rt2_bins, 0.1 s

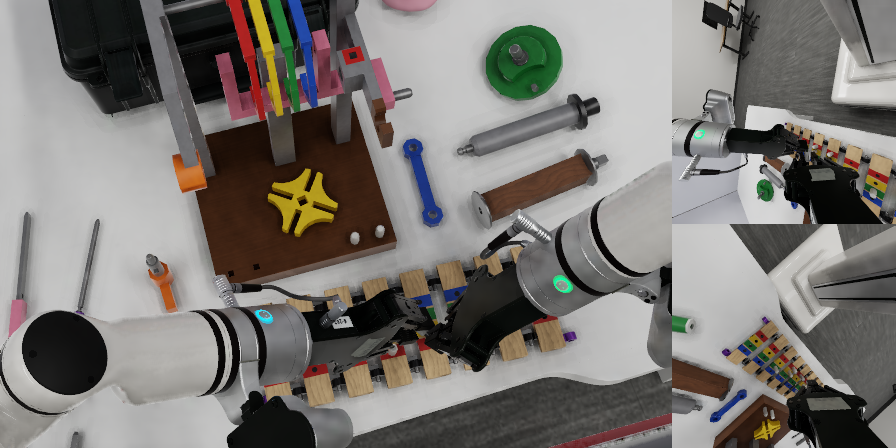R 247 -61 71, 0 50 -86, -77 55 32, 3. L 262 -38 78, 3 -76 -65, -18 63 -75, 18. Camera 110 69 822, 32 -9 -94, -27 -96 0

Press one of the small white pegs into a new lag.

0 128 128 128 128 128 128 255 128 128 128 128 128 128 255
